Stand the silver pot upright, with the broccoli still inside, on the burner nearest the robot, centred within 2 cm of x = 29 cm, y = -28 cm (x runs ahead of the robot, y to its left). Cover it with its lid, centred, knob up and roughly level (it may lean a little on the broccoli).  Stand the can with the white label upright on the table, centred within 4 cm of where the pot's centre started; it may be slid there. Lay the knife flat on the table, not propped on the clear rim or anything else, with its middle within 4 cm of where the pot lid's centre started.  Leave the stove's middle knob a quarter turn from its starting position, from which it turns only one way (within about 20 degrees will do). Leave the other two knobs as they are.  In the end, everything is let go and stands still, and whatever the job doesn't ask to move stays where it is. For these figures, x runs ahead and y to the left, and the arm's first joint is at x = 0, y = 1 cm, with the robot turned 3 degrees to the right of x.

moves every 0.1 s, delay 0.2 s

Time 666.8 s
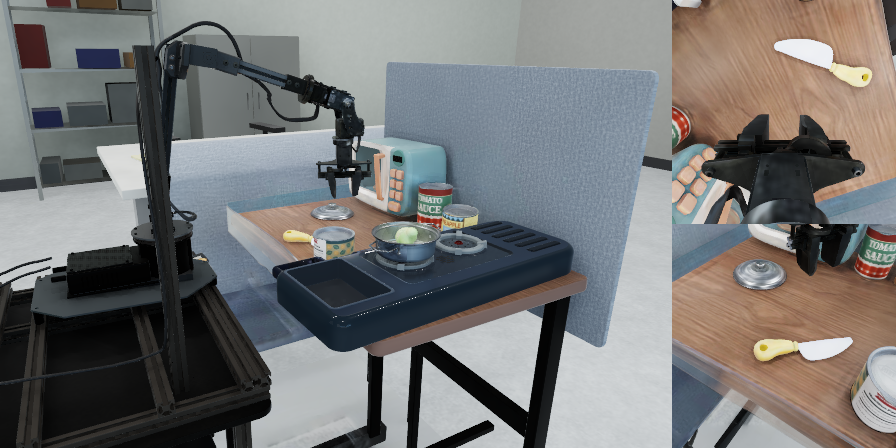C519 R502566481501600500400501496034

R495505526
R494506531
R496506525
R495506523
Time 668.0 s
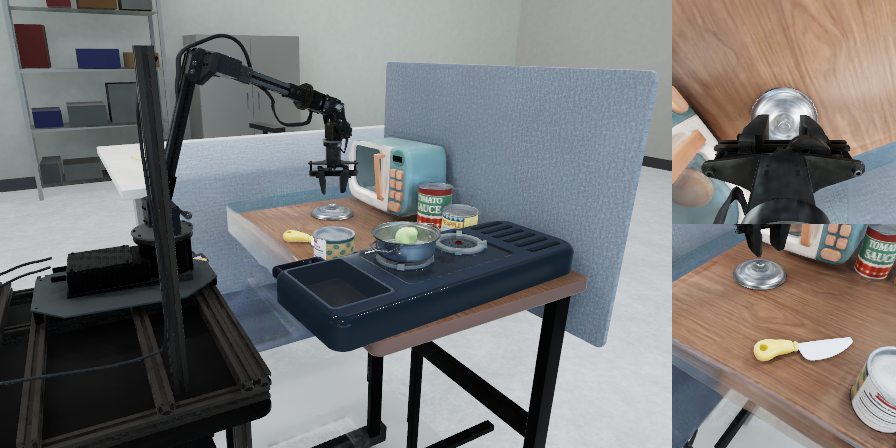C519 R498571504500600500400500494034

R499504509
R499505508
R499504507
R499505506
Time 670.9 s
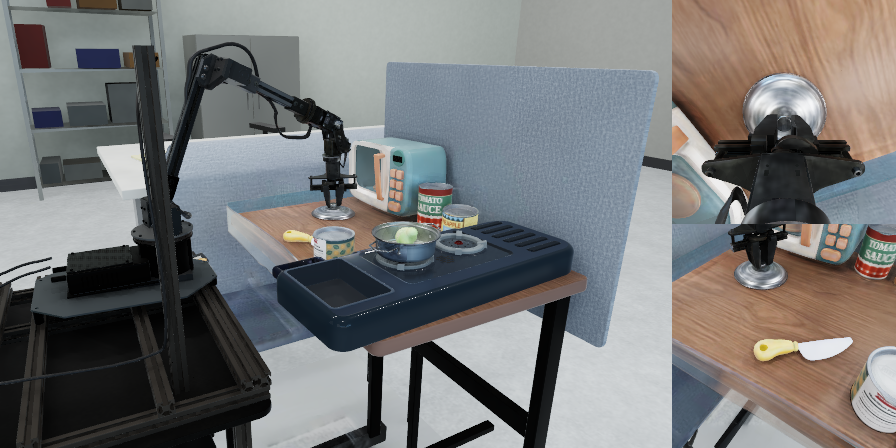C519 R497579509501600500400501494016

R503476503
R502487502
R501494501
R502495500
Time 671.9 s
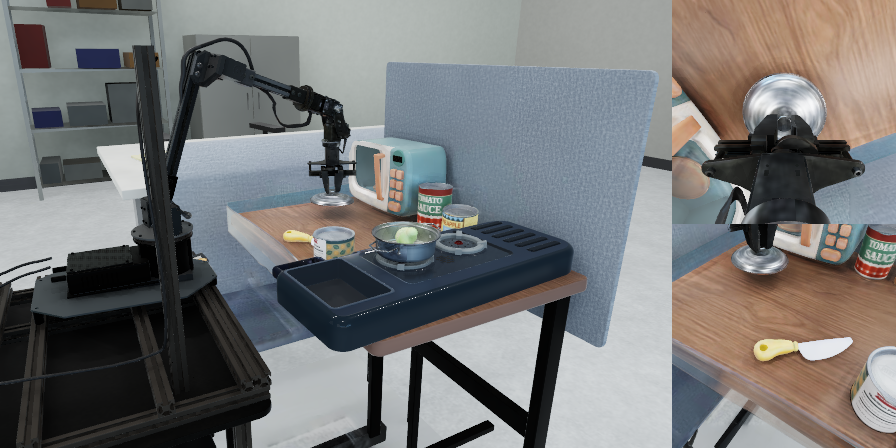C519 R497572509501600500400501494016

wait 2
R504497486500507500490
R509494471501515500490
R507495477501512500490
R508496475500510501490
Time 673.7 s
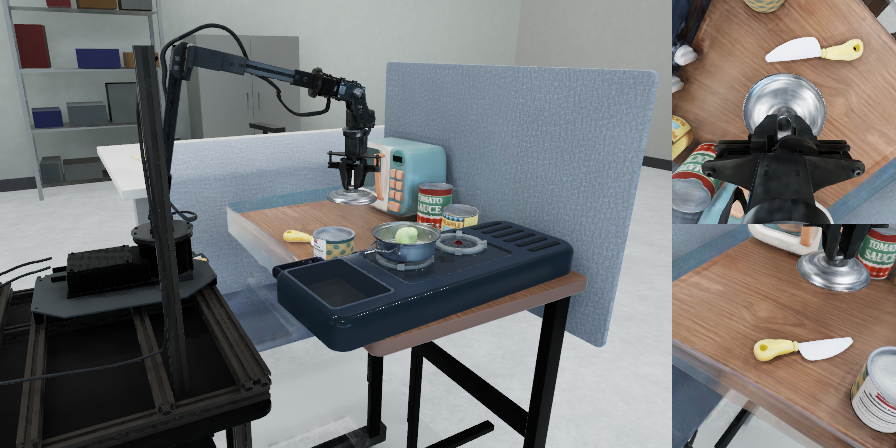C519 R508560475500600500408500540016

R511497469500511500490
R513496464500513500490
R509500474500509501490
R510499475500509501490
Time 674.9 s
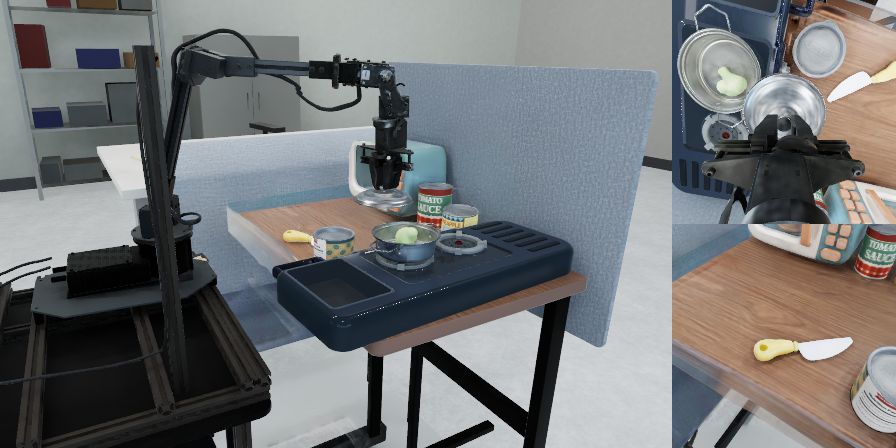C519 R519552442503600500431502573016

R511506468500512501490
R512507466500512502490
R510513470501508502490
R508519476500503502490
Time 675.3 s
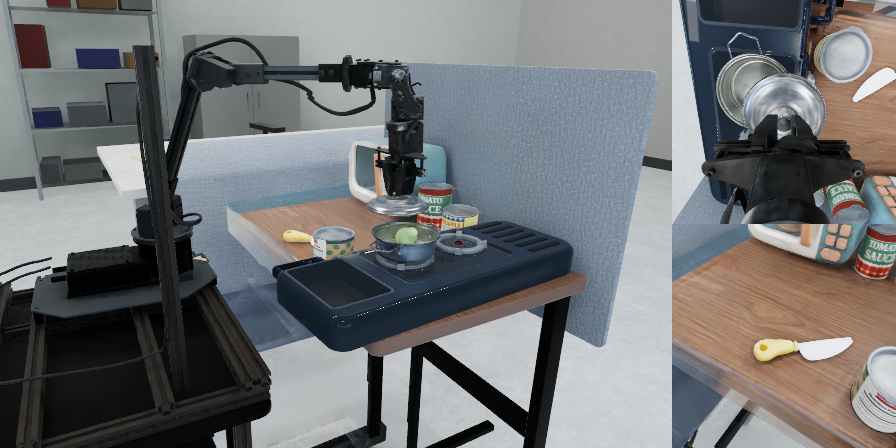C519 R523552431504600500443503582016

R504520487
R501518495
R500514498
R499513499
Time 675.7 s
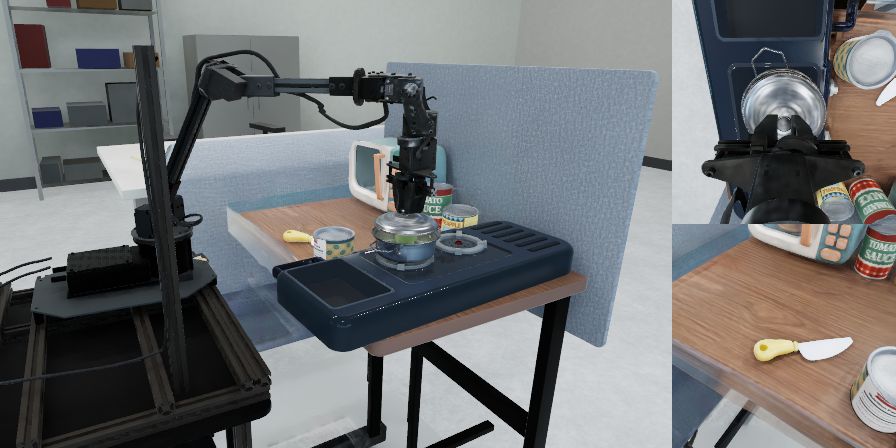C519 R525556423502600500448501585016

R499509499500499501514
R499507499500499502512
R499502499501500502509
R498499498
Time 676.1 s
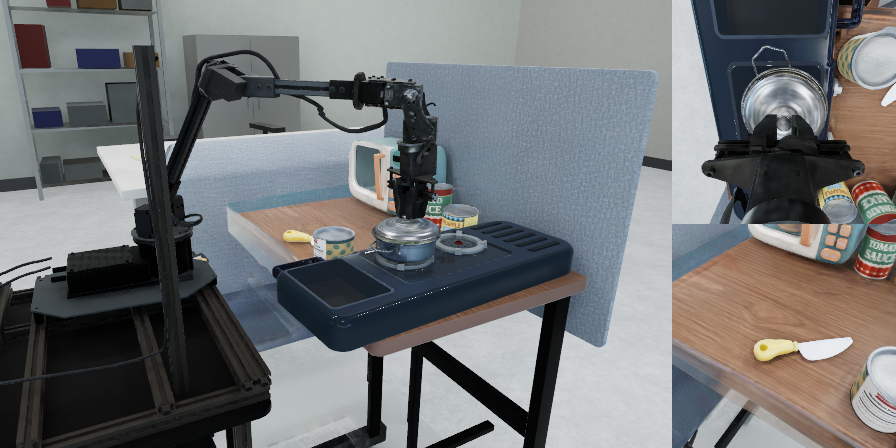C519 R526558423503600500448502585018

R499490499
R499481498
R501487498
R501498498
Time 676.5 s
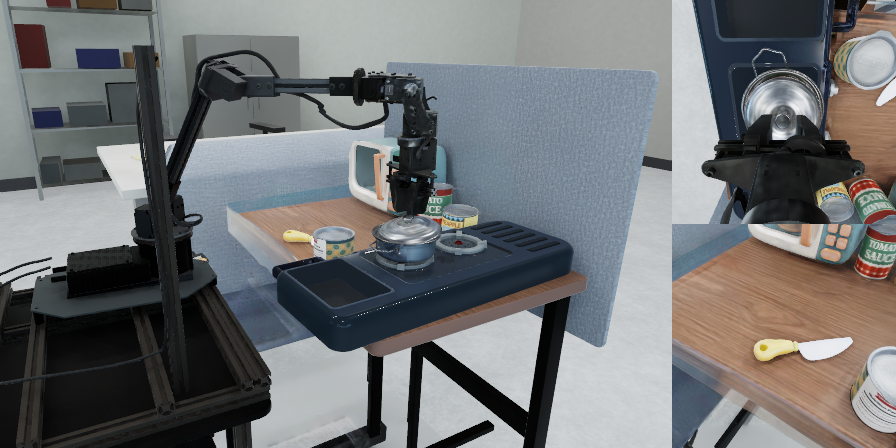C519 R525554423502600500448501585027

R500504498
R500504499
R500504498
R500504499
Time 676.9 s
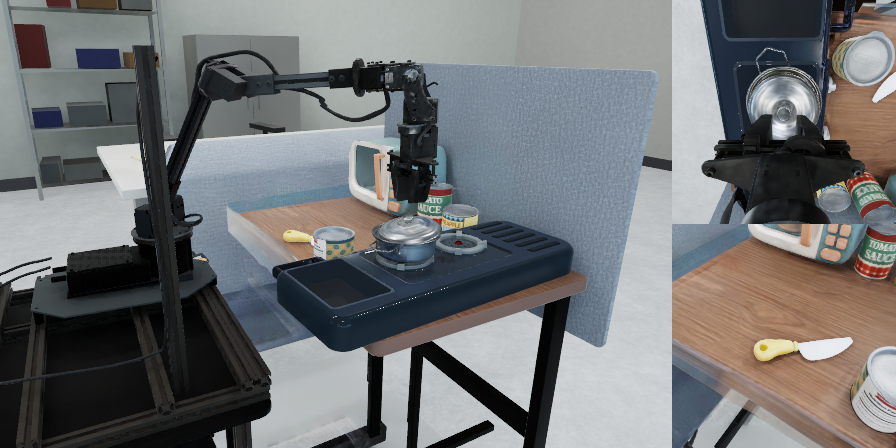C519 R525551423503600500448502585027

R500503499
R500502500
hold
hold
hold
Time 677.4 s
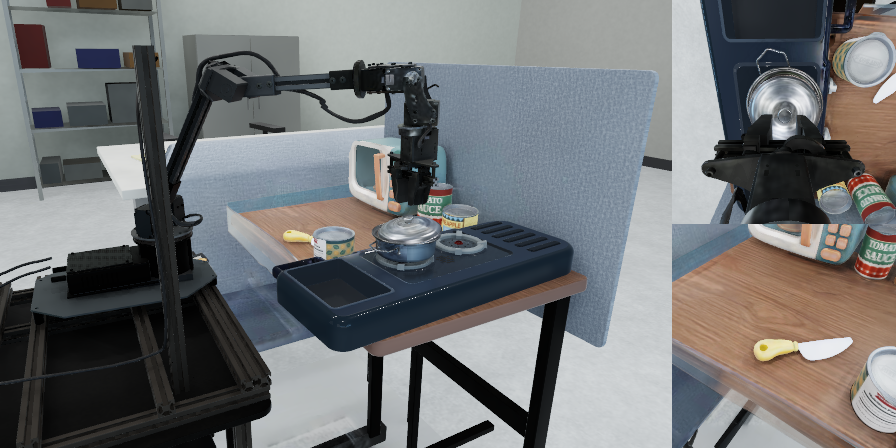C519 R525552423502600500448501585027

R503502514498499500490
R506503529496499501490
R508504537496499502494
R507503531497497501500
R506511527497498501500
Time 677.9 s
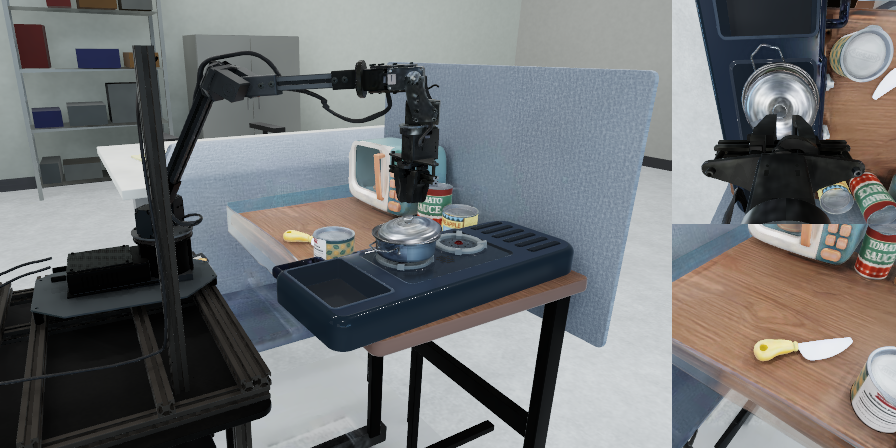C519 R526552427501600498449503586018

R507515529496499501500
R507519532495499502500
R505515526497498502500
R505513526496498502500
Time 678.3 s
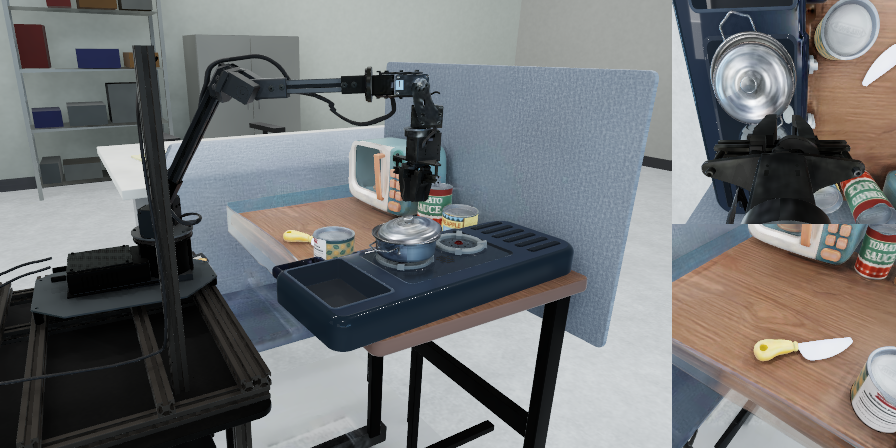C519 R529556437499600494449505586018

R506514527495499501500
R504513519496499502500
R503511520496498502500
R503510519494499501500
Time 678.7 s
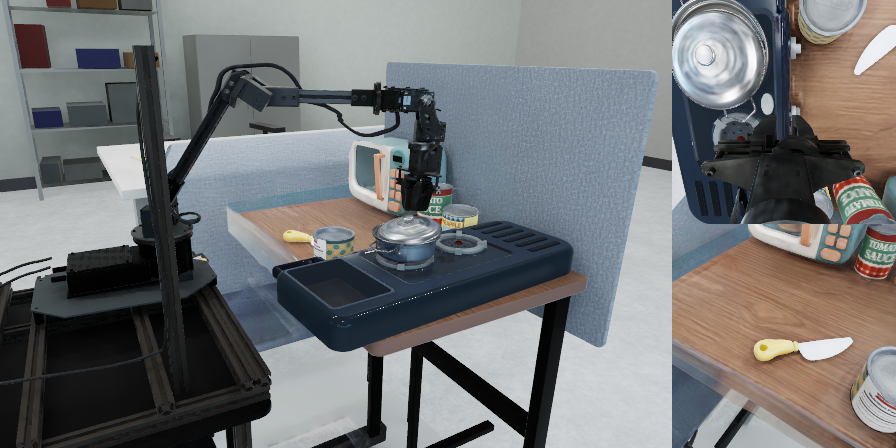C519 R531562447495599489447506585018

R502508513496499500500
R502509513496498501500
R503508510494499502500
R502507509496499501500
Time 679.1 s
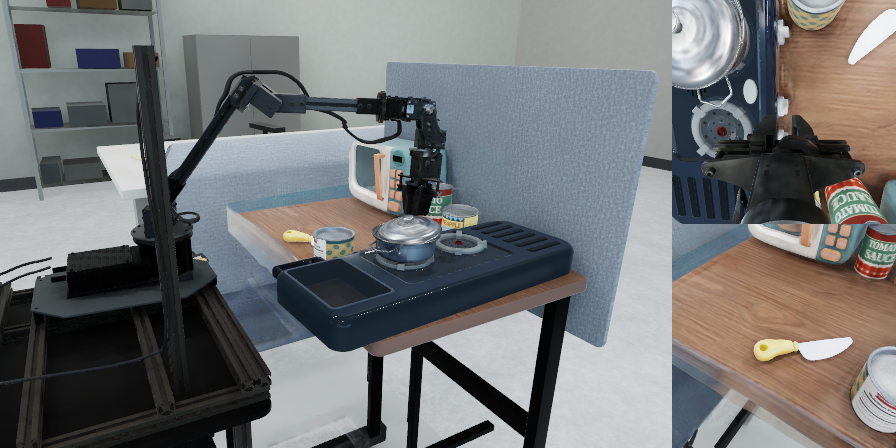C519 R532566452493598484446510584018

R502507509496498502500
R502505507495499502500
R501505506496500501500
R500506505496499501500
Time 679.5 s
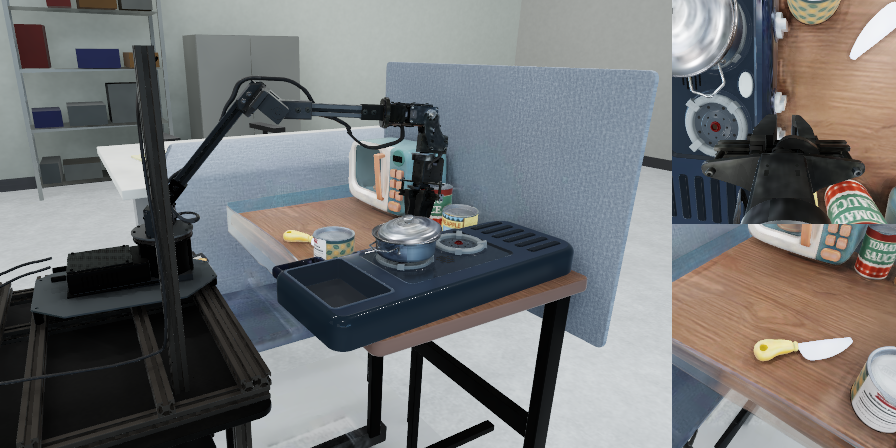C519 R533568454491597478445514582018

R501505504494499501500
R501504503495499501500
R501506503496499502500
R501506501495499502500
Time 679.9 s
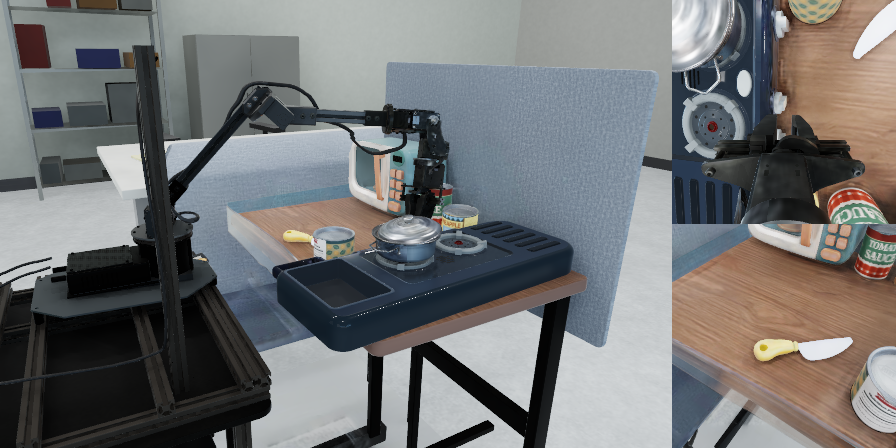C519 R534571454489596473444517581018

R501505502496499501500
R500502503
R500500503
R501499503
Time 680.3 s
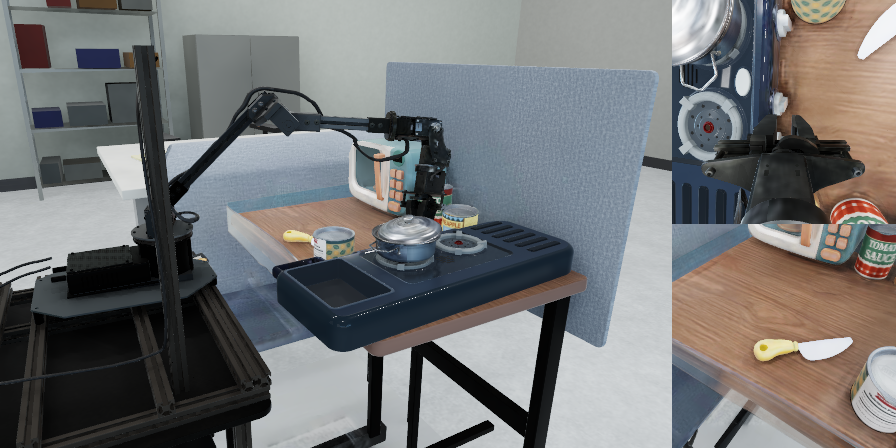C519 R534573454487594468443519580018

R500499503
R500499503
R500499502
hold
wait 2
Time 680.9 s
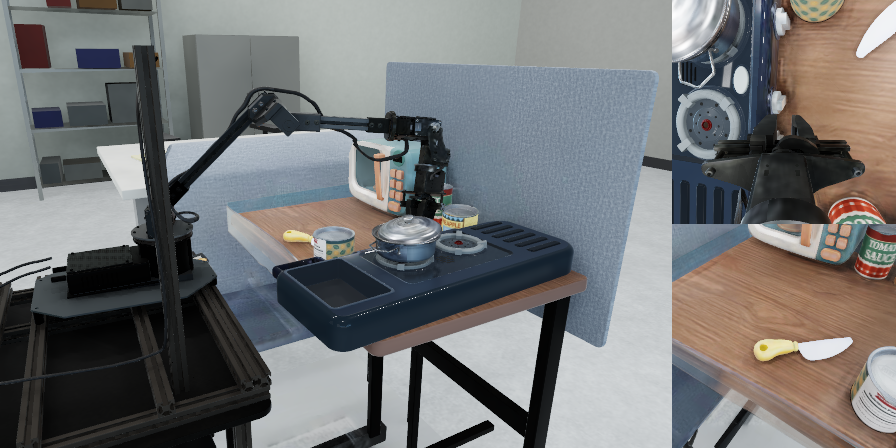C519 R534573455487594468443520580018

hold
R500508497
R500517495
R497513492
R494505489
R492503490
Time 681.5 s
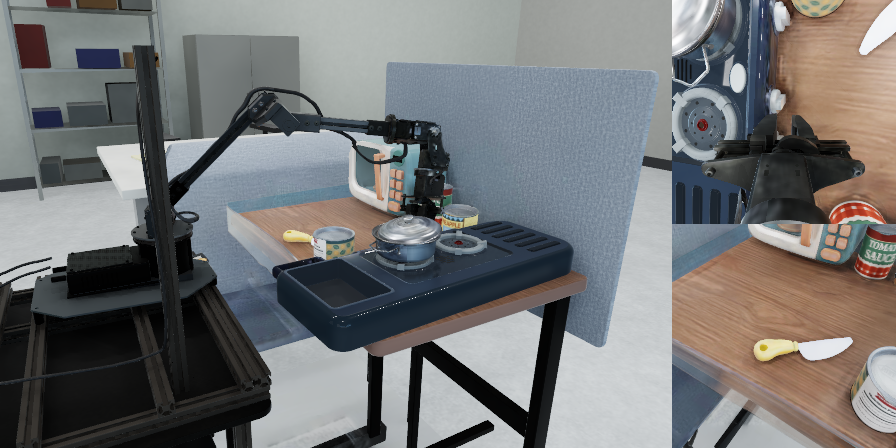C519 R534576455488594467443520579018

R490505490
R489506490
R489508489
R489508498
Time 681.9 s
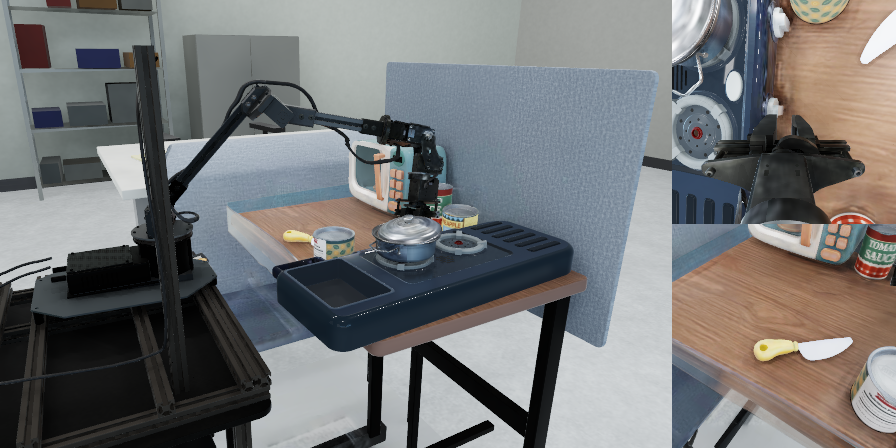C519 R532576453490594467441521578018

R489508506
R490506509
R491503510
R493492508
